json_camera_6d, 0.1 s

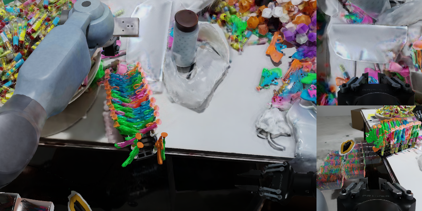R 191 174 1033, -82 4 57, 26 -86 44, 25. L -111 -168 1212, 9 1 100, 0 100 -1, 22. Camera 1093, 0 -46 -89
{"right": {"position": [0.191, 0.174, 1.033], "rotation": [-0.513, -0.506, -0.694, 0.260, -0.861, 0.436], "gripper": 0.025}, "left": {"position": [-0.111, -0.168, 1.212], "rotation": [0.996, 0.002, -0.089, -0.003, 1.000, -0.007], "gripper": 0.022}}

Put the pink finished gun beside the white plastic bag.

{"right": {"position": [0.191, 0.176, 1.031], "rotation": [-0.510, -0.508, -0.695, 0.257, -0.860, 0.440], "gripper": 0.025}, "left": {"position": [-0.108, -0.166, 1.219], "rotation": [0.996, 0.014, -0.090, -0.014, 1.000, -0.003], "gripper": 0.022}}
